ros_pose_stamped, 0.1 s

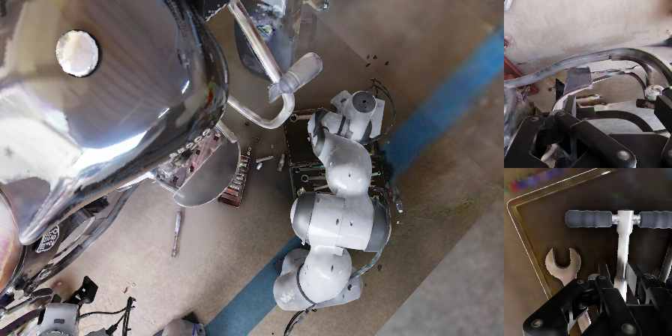R 380 -667 23, -6 -7 -100, -76 65 0, 28. L 348 323 367, 47 1 -88, -2 100 0, 89. Camera 314 -201 1399, 8 -6 -100, -50 -87 1
right_pose: {position: {x: 0.3804, y: -0.6667, z: 0.0234}, orientation: {x: 0.415, y: -0.909, z: 0.019, w: 0.039}}
right_gripper: {position: 0.0278}
left_pose: {position: {x: 0.3483, y: 0.3232, z: 0.3673}, orientation: {x: -0.011, y: 0.970, z: 0.000, w: 0.242}}
left_gripper: {position: 0.0886}

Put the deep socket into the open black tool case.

right_pose: {position: {x: 0.3665, y: -0.6381, z: 0.0635}, orientation: {x: 0.460, y: -0.887, z: 0.017, w: 0.042}}
right_gripper: {position: 0.0342}
